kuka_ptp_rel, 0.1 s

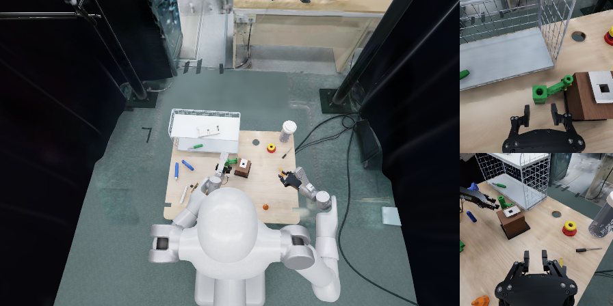R joints -29 35 17 -103 18 10 51, 368 -273 186, 63 62 -47, 70 -71 0, 23. L joints -3 12 37 -94 -31 39 29, 450 47 80, 69 -17 -70, -24 -97 0, 38. Camera -17 -4 1415, 38 2 -92, 3 -100 -1

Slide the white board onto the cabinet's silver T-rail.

L: PTP_REL {A1 -1.07, A2 0.34, A3 -0.71, A4 -2.83, A5 -1.24, A6 4.23, A7 -0.09}
L: GRIP(70.4)
